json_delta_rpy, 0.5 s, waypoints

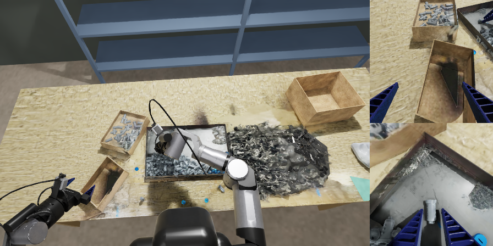R 544 70 24, 44 34 -83, 60 -80 -1, 31. L 335 414 133, 74 -32 -59, -38 -93 2, 103. Camera 62 -37 1105, 48 -1 -88, -7 -100 -2

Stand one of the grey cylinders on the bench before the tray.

{"right": {"position": {"x": 0.6, "y": 0.0, "z": -5.3}, "rotation": {"roll": 0.1, "pitch": -0.1, "yaw": 0.8}, "grip": 0.08}}
